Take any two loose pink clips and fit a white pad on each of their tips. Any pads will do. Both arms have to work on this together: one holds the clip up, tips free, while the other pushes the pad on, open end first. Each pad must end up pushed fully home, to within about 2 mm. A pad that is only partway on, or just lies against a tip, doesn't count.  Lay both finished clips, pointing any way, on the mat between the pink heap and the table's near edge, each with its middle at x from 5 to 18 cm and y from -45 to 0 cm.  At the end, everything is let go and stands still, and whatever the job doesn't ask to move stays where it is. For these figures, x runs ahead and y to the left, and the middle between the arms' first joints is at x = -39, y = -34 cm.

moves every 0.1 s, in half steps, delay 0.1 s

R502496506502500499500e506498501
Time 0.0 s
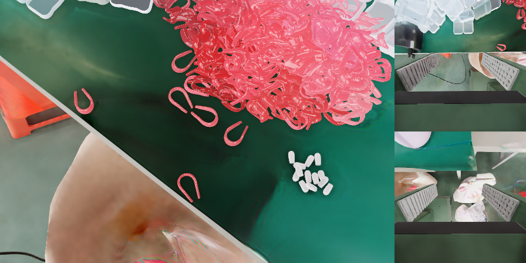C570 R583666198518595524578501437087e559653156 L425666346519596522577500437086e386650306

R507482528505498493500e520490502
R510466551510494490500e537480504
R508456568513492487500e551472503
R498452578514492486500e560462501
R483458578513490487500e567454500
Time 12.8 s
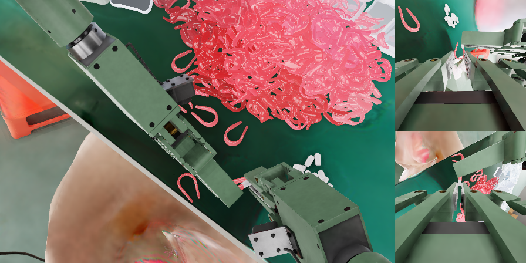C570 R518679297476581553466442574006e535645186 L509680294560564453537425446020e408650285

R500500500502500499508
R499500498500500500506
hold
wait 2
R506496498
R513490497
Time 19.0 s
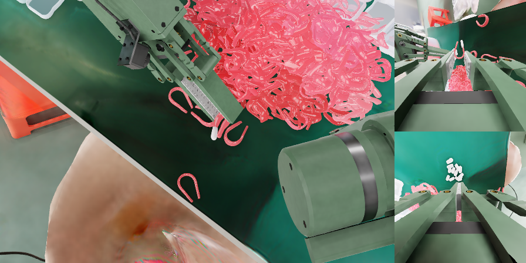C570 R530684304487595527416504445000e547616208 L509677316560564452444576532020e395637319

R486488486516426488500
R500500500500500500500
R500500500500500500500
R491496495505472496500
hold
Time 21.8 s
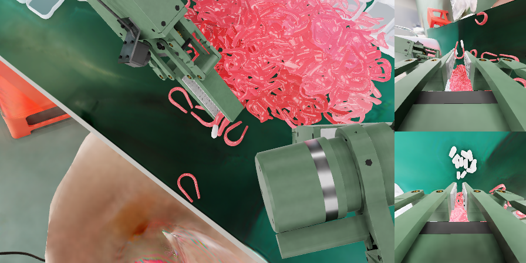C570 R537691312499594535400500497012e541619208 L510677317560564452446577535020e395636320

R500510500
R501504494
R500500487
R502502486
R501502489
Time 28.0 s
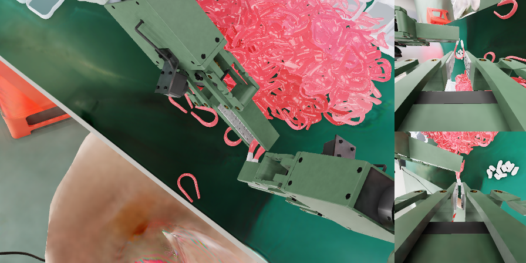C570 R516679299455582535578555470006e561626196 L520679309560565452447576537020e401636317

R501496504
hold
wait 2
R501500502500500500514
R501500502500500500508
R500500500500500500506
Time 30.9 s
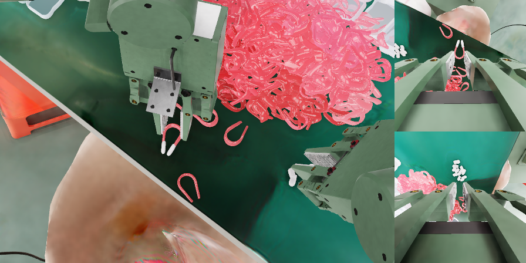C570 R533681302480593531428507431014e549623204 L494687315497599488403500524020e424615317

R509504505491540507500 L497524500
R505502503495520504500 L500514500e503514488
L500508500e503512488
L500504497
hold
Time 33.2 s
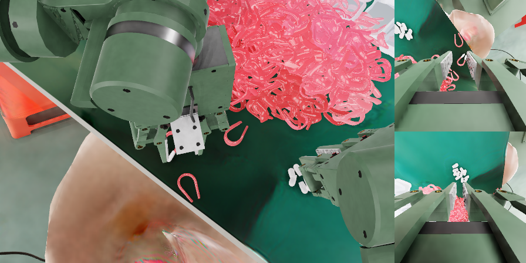C570 R535681303483594530413500451014e547621205 L496682307499600496403498477031e427620309

L507522471504470499500
L503512488502484499500e503518475
L499502496e502510486
hold
hold
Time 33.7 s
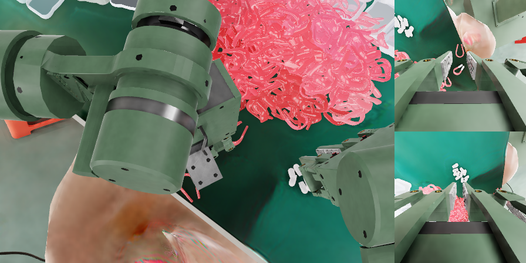C570 R535681303483594530413500451014e547621205 L498685300500600500411500454031e428626302

hold
L498510504
L497520505
L494522505501498502500
L494522505
L497524502
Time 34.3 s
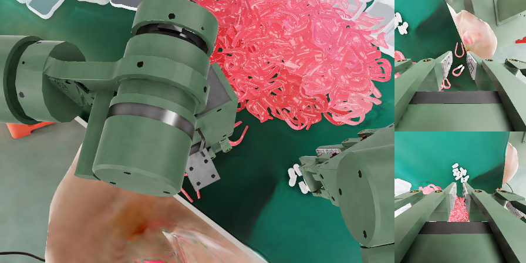C570 R535681303483594530413500451014e547621205 L497689301500600500412500453031e427627301

L498526501
L500518500
L500512500e500510484
L500506500500500500495e502510486
L499502496498500501495
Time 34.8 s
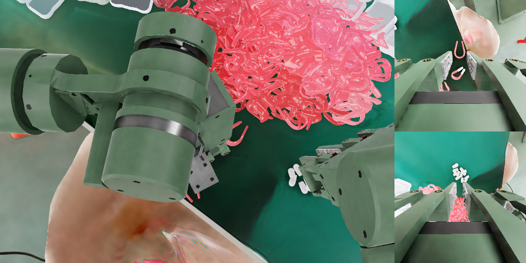C570 R535681303483594530413500451014e547621205 L497694302500600501412500453031e426629300

L500500500500500500495
L501500502500500500491
L500500500500500500491
L500498500500500500491
L500500500500500500491
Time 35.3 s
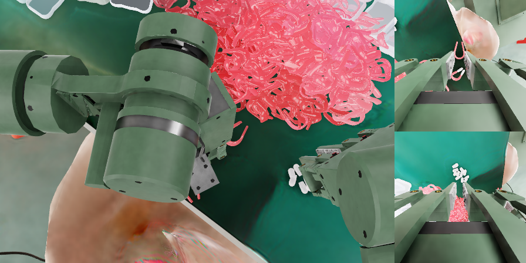C570 R535681303483594530413500451014e547621205 L497694302500600500412500453020e426629300

L500500500500500500495
L500500500500500500495
L500500500500500500495
L500500500500500500505
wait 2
R490508510 L500484500496490495500
R481518521 L500470500494480492500
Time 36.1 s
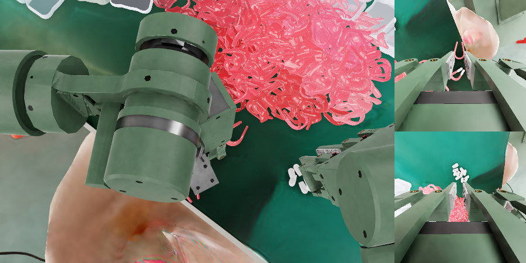C570 R534682303483594530413500451014e546621206 L497693302500600500413500451020e426630299

R476522524 L502474499487462487500
R476520524 L502482499479448483500
R486510511 L500486497475446484500
R496502501 L500488497473444486500
L502490499472444487500
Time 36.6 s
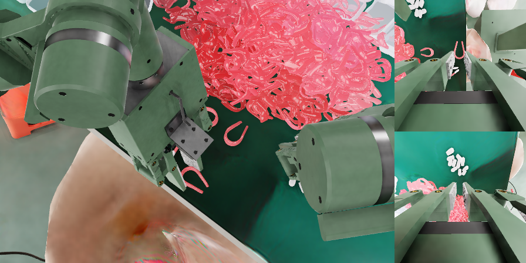C570 R530686308483594530413500451014e542617209 L498687301517598486441498419020e420637297

L502490499470446488500
L500490497467448491500
L502490496464450493500
L503488498461450496500
L503488500459450497500
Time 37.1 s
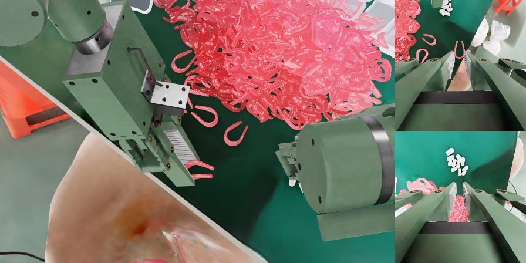C570 R530686308483594530413500451014e542617209 L498683301537588470487472405020e415645289

L504488499458454498500
Re512498498 L506488498456456499500
Re512498498 L511490501454456501500
R504500499 L514490502453458502500
L514490502464470503500e496502501
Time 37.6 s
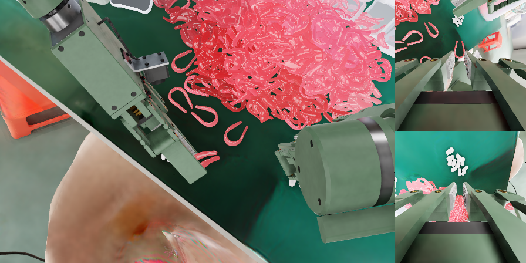C570 R530686308484594530413500451014e543617209 L500680301555571456526435429020e415646282

L518492503476482502500e494502512
L508498504488492502500
hold
hold
hold
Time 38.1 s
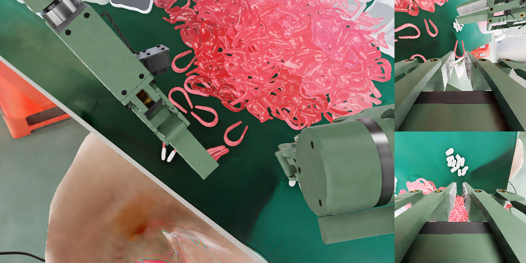C570 R530686308483594530413500451014e543617209 L503679301559564452535425443020e415646282

R500516503
R500534503
R499532498
R499524498
R499514498
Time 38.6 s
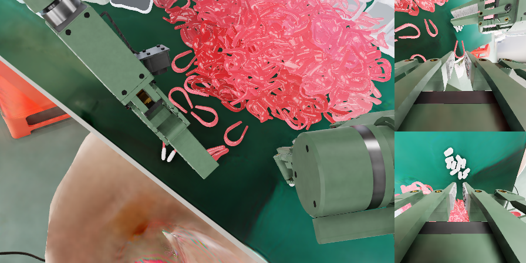C570 R530691309483594530413500451014e542618208 L503679301559564452535425443020e415646282

R499508498
R502504496
R505502491
R508502488
R507502487
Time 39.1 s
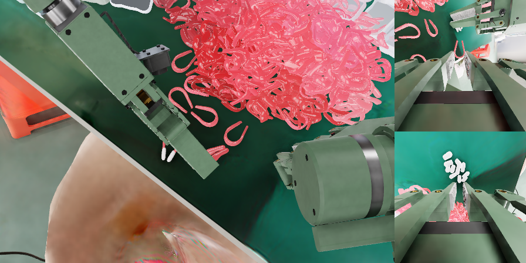C570 R530693307483594530413500451014e542620207 L503679301559564452535425443020e415646282

R504500492
hold
hold
hold
R500502500501500502495
R500500500501500502495
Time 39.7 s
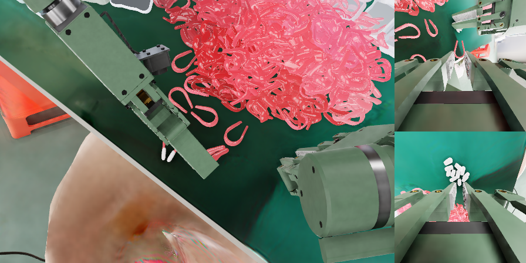C570 R531693306483594530413500451013e544621206 L503679301559564452535425443020e415646282

R500500500500500500495
R500500500500500500495
R500500500500500500495
R500500500500500500495
R500500500500500500505
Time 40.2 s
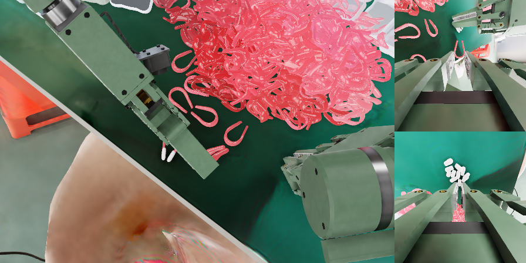C570 R531693306483594530413500451006e544622205 L503679301559564452535425443020e415646282

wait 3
R500480500498510504500
R500458500499520508500
R500460503499544518500
R498470501497568525500
R496476498495574529500
R495480497496574534500 Le486506508
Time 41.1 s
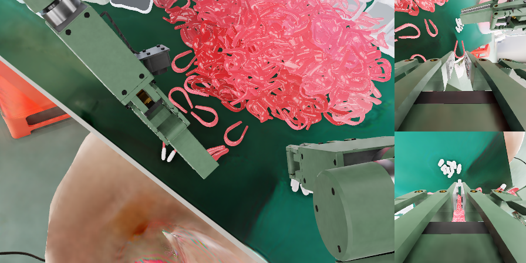C570 R530684306482592535402484491006e544625203 L503679301559564452535425443020e415646282

R494484492496572534500 Le485508510
R490488490495572535500
R486492488494572538500
R483494488496570539500e478538469
R477496488494568541500e475536469 L509504485
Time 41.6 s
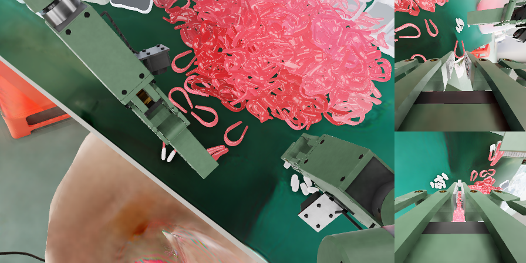C570 R528680304479587546432454557006e538635196 L503679302559565452535426443020e414646283

R476500486493568542500 L516508472
R466504489497544528500 L518508468
R458506490497518512500 L518508468
R475504494499508506500e495506491 L509506483e486510496
R494500499e509504495 L501502494e485510507
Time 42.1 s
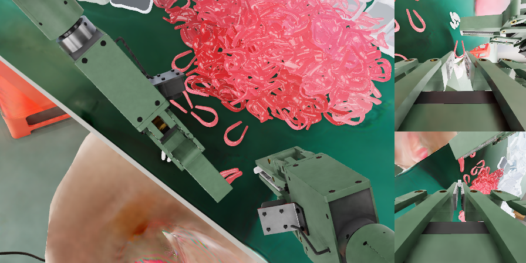C570 R520680301478583551475444579006e530642190 L507681295560564452535426443020e414647279

hold
hold
hold
R492498496
R484496493
R489498496
